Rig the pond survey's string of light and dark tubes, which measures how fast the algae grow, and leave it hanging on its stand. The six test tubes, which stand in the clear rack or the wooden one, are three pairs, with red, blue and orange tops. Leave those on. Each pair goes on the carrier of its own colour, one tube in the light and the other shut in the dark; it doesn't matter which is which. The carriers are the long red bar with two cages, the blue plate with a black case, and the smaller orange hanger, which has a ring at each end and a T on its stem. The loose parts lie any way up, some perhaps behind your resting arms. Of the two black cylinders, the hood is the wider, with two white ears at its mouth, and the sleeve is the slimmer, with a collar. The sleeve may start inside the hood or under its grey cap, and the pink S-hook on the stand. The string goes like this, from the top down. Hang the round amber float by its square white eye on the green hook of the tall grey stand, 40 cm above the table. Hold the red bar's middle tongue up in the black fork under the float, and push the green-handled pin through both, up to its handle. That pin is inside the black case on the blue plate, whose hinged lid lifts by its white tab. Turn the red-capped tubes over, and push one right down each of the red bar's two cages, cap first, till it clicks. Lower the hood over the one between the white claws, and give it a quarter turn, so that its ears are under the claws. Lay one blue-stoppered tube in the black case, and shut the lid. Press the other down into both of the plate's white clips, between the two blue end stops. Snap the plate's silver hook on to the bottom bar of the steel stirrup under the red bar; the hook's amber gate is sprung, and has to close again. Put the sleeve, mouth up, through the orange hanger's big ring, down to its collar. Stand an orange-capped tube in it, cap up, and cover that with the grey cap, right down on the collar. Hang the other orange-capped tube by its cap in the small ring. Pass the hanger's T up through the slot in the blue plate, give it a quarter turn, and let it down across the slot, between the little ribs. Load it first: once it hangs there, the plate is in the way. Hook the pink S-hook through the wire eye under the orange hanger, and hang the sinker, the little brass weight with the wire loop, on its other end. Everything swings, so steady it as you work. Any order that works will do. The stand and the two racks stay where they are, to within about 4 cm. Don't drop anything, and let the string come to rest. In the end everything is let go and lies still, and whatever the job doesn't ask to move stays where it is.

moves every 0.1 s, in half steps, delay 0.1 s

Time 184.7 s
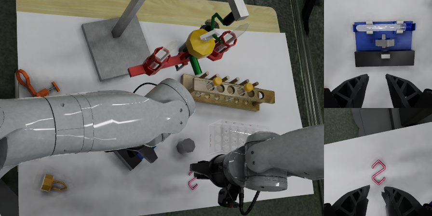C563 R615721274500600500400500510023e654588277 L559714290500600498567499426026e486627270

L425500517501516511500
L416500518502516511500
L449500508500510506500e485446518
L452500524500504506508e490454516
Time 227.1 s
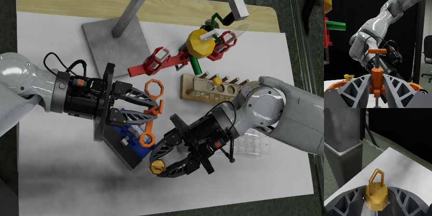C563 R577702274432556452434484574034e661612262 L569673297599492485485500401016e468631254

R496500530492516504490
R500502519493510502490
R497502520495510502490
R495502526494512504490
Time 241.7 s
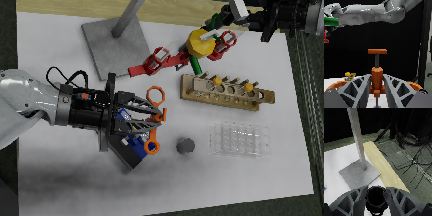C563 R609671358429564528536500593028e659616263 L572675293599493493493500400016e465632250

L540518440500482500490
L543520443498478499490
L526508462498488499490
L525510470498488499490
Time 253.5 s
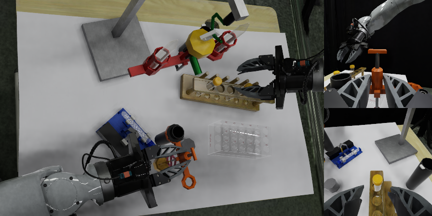C563 R626693326424564506508500600041e666611255 L590685279595494530530500405016e468644233

hold
hold
hold
R489508501500498500492
R481516500500498500492
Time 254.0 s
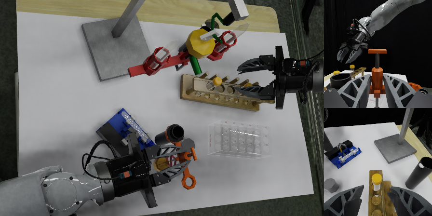C563 R626694327424564507509500600041e666611255 L590685279595494530530500405016e468644233

R474518502500500500495
R483514501
R481514500
R478518501
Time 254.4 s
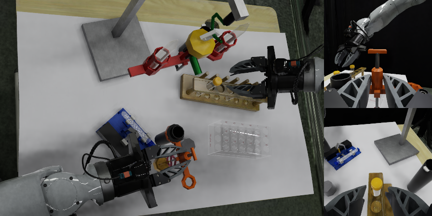C563 R622697327424564507508500600034e665613256 L590685279595494530530500405016e468644233

R475520500
R481516500
R481516500
R481518500
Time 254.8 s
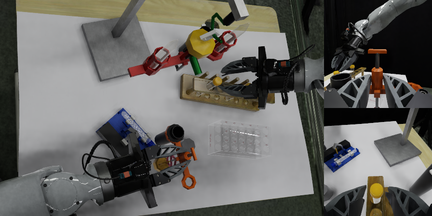C563 R618700327424564506508500600034e664614257 L590685279595494530530500405016e468644233

R485512499
R494506498
hold
hold
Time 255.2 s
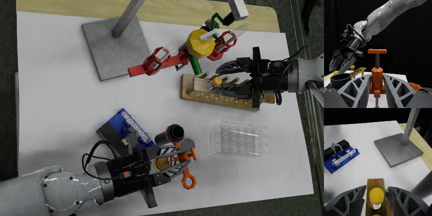C563 R616702327423564506508500600034e663616258 L590685279595494530530500405016e468644233

R500502500500500500466
R500502500500500500466
R500500500500500500480
R500500500498500499481
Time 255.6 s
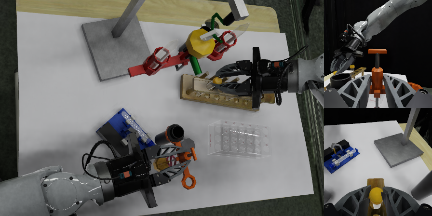C563 R616702327423564506508500600020e663616258 L590685279595494530530500405016e468644233

R500500500498500499481
R500490500
R501478498
R502470501
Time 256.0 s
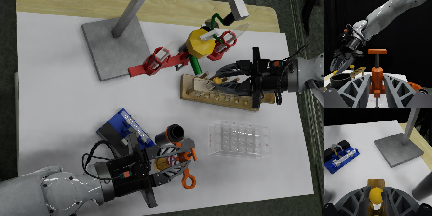C563 R616701327424564506508501600020e663615258 L590685279595494530530500405016e468644233

R501466503
R499466502
R501466503
R501466503
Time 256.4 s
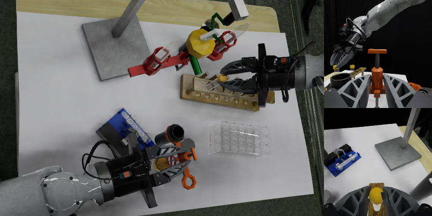C563 R616695327424564506508501600020e666612256 L590685279595494530530500405016e468644233

R501466503
R499476502
R499476502
R500472500
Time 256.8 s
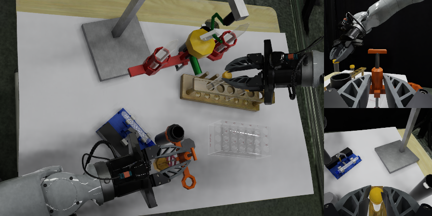C563 R616690327424564506508501600020e667609254 L590685279595494530530500405016e468644233

R501466503
R501466503
R499466502
R499474502
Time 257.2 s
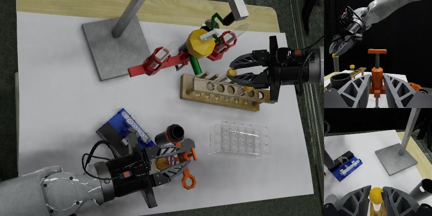C563 R616684327424564506508501600020e669607253 L590685279595494530530500405016e468644233

R499486502
R502494501
hold
hold
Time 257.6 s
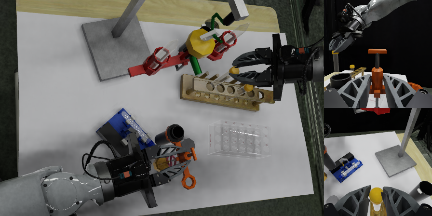C563 R616682327424564506508501600020e670605252 L590685279595494530530500405016e468644233

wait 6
R493492496502496501490e503496499
R478472484502490501490e508484496
R460448463503482499490e512468489
R448430442503474499490e518456483
R442422421501468498490e519452477
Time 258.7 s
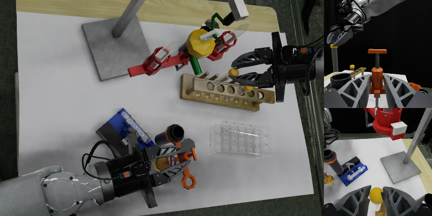C563 R611674322423564499499499600020e671601251 L590685279595494530530500405016e468644233

R441424406501468498490e519452470
R444428398500472500490e519458464
R453440402500476500490e515466463
R465456418500480500490e510476470
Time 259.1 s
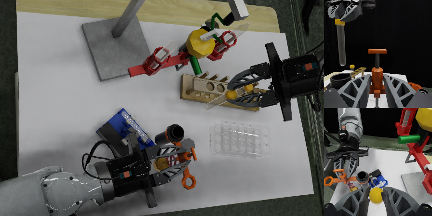C563 R599660303426565483478500598020e675593245 L590685279595494530530500405016e468644233

R478474448499488502490e506488481
R490488480e503496492
R499498496
hold
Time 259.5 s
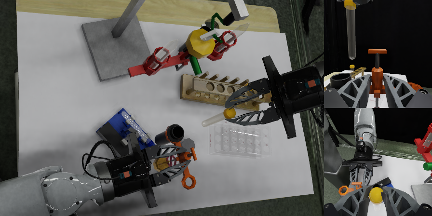C563 R595655294426564478471500596020e676590241 L590685279595494530530500405016e468644233

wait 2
R489502496
R477502492
R470502490
R470502490
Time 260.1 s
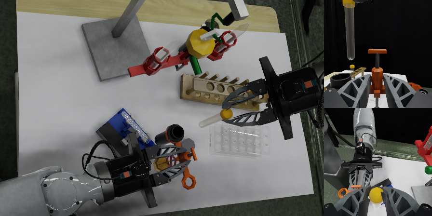C563 R593655293426564478472500596020e676590241 L590685279595494530530500405016e468644233

R478502490
R478504490
R474504491
R470504488
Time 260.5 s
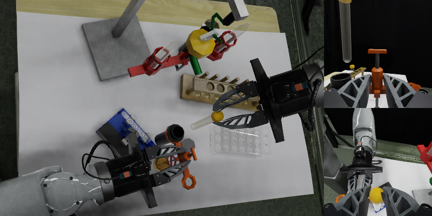C563 R588655292426564478472500596020e676590242 L590685279595494530530500405016e468644233

R470504488
R480502491
R485512495
R488524498
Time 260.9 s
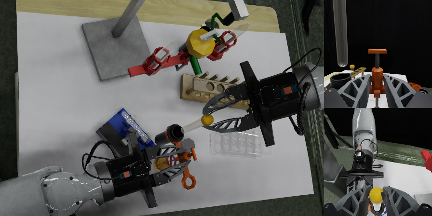C563 R584655290426564478471500596020e676591243 L590685279595494530530500405016e468644233

R491528495
R497526497
R498528499
R500532500
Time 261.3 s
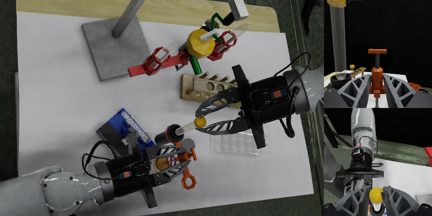C563 R582660290426564478471500596020e675592245 L590685279595494530530500405016e468644233

R501532498
R499526497
R498526499
R498530499
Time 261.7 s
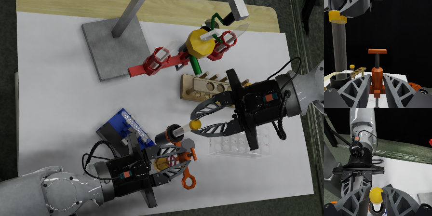C563 R582666290426564478471500596020e674593247 L590685279595494530530500405016e468644233

R501532498
R499532497
R498528499
R498528499
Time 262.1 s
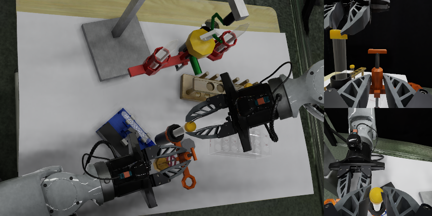C563 R582671290426564478471500596020e674595248 L590685279595494530530500405016e468644233

R500530500
R499534497
R499534497
R499528497
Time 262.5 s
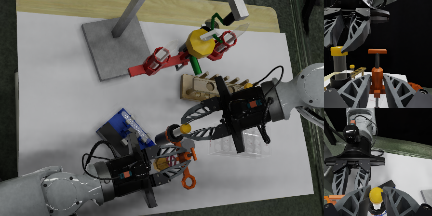C563 R582677290426564478471500596020e673597250 L590685279595494530530500405016e468644233

R501526498
R498526499
R499524497
R499514497
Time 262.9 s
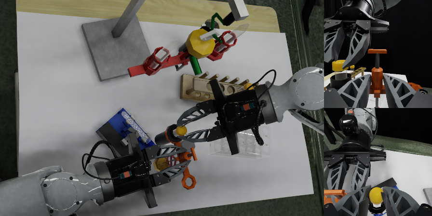C563 R582681290426564478471500596020e672598251 L590685279595494530530500405016e468644233

R500506500
R498502499500500500515
R498502499500500500515
R498502499500500500512
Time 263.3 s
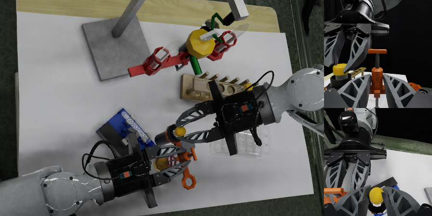C563 R582683290427564478471500596027e672599252 L590685279595494530530500405016e468644233

hold
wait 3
R508492503
R518484504
R523478508
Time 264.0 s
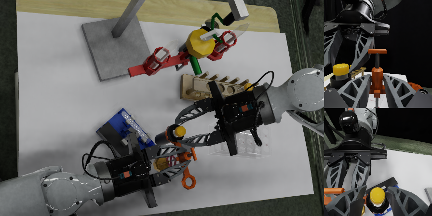C563 R583682290427564478471500596033e672599251 L590685279595494530530500405016e468644233

R516482508
R516482508
R520480509
R524478510
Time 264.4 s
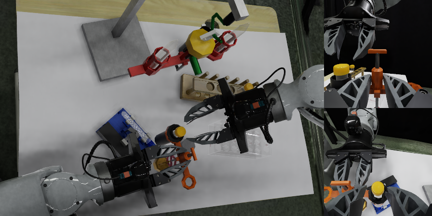C563 R587679291427564477471501596033e673597249 L590685279595494530530500405016e468644233

R518484508
R509490505
R503496503
hold
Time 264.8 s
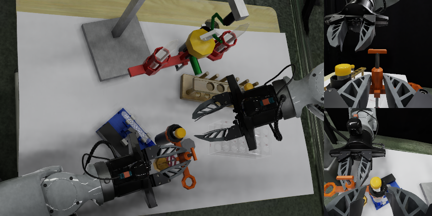C563 R589676292427564478471500596033e674596248 L590685279595494530530500405016e468644233

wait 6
R506502506500502500500e500500500
R521512524497512501500e500502500
R546526545495524502500e501506498
R574540561493534502500e499510496
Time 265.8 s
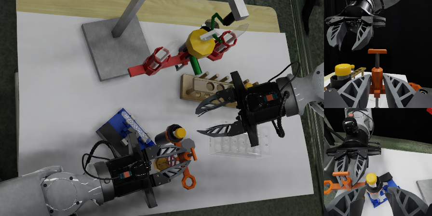C563 R591676294425563480474500597033e674596248 L590685279595494530530500405016e468644233

R599548574493542502500e500512494
R623554580494548500500e500512494
R640556573497550497500e501512492
R649552566499550496500e501510492
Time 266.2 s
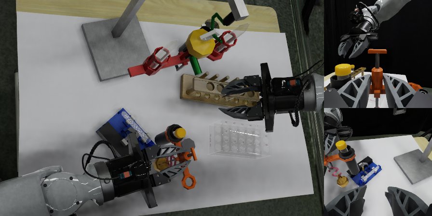C563 R613686311421561503507504600033e674598247 L590685279595494530530500405016e468644233

R651544554502546494500e501510492
R639536539503540492500e501508492
R610526525503530492500e501506492
R568516511502518494500e501504496
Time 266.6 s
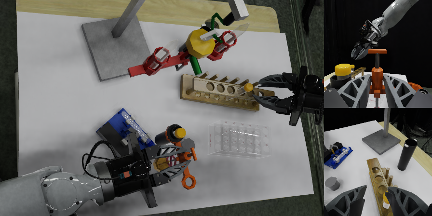C563 R641693321427563527536501593033e674600245 L590685279595494530530500405016e468644233

R528506503501508498500e501500498
R506504500
hold
hold
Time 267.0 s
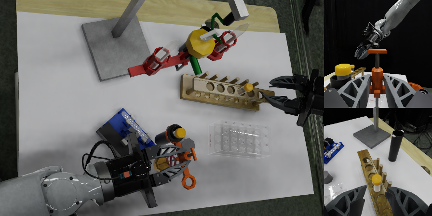C563 R647694323430564532542500591033e674600245 L590685279595494530530500405016e468644233

R496502499
R497502497
hold
hold
R490508503
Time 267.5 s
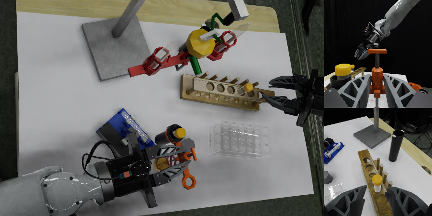C563 R647694322430564532541500591033e674600245 L590685279595494530530500405016e468644233

R483516507
R476522509
R481520506
R483520507
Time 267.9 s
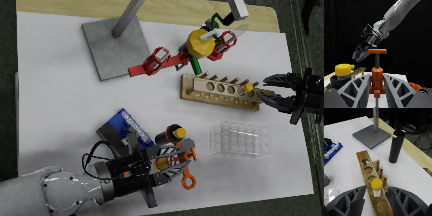C563 R644696324430564532541500591033e673602247 L590685279595494530530500405016e468644233

R482520509
R478522507
R486516504
R489516502
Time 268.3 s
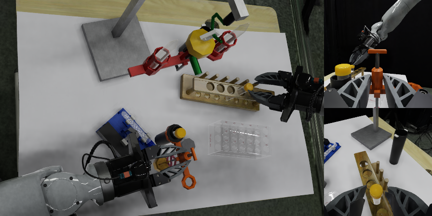C563 R640699326430564532541500591033e672604249 L590685279595494530530500405016e468644233

R487518506
R489514502
R496506501
hold
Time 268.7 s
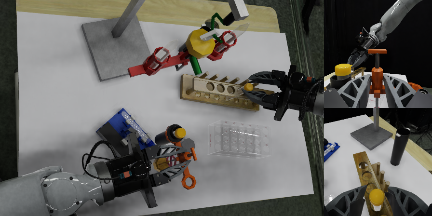C563 R638702327430564532541500591033e671606250 L590685279595494530530500405016e468644233

hold
R501502498501500498467
R501502498501500498466
R501502498500500500480
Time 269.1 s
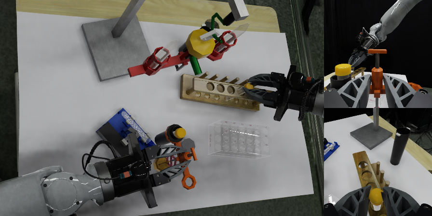C563 R638702327430564532541500591020e671605250 L590685279595494530530500405016e468644233

R502502501500500500481
R501502498500500500481
R499490497
R499476497
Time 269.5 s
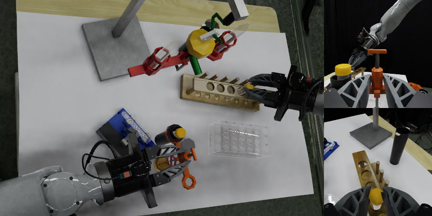C563 R638702327430564532541500591020e671605250 L590685279595494530530500405016e468644233

R502470501
R499468502
R497468501
R499468502
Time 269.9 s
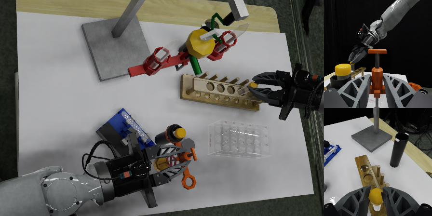C563 R638697326430564532541500591020e672602248 L590685279595494530530500405016e468644233

R499468502
R499468502
R499476502
R500476500
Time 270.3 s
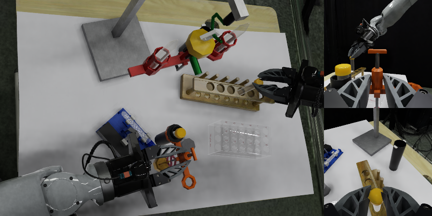C563 R638691327430564532541500591020e674599245 L590685279595494530530500405016e468644233

R500472500
R499466502
R499466502
R500468500
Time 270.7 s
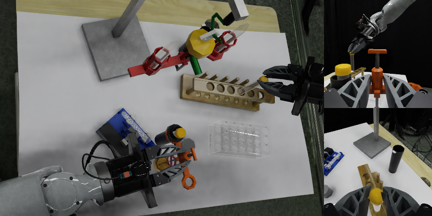C563 R638685326430564532541500591020e675596243 L590685279595494530530500405016e468644233

R500476500
R500488500
R500496500
hold
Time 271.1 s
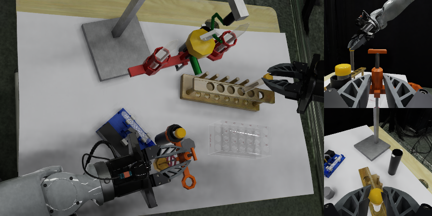C563 R638682326430564532541500591020e676595241 L590685279595494530530500405016e468644233

hold
R496496494e501498496
R488490475499494502490e505492485
R478482448501486503490e508482469
R469472424503480503490e510468457
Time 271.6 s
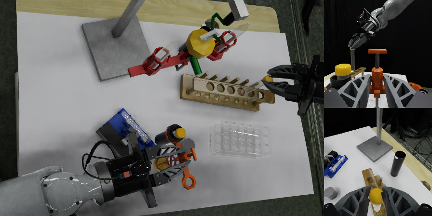C563 R636680323429563530538500592020e676593239 L590685279595494530530500405016e468644233

R458460405503474503490e510454453
R448450393504466501490e507440454
R438444386503458497490e502426465
R433448376499454496490e494416479
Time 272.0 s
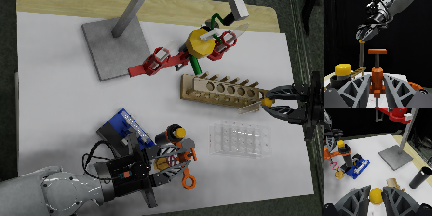C563 R629672308424561519522497597020e678585231 L590685279595494530530500405016e468644233

R428456370498450495490e488416492
R431464373493450496490e484424503
R440468386492454497490e483436513
R455478409492464497490e484450516
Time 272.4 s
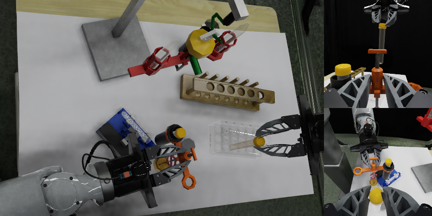C563 R615662283423564493488497599020e676569229 L590685279595494530530500405016e468644233

R473488442494478498490e490470511
R488496475498490499490e496488505
R496500492
hold
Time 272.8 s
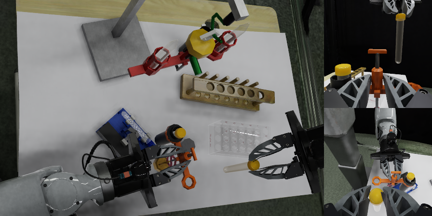C563 R609659271427564478471500596020e674563231 L590685279595494530530500405016e468644233

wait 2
R489500496
R477500492
R472500490
R472500490
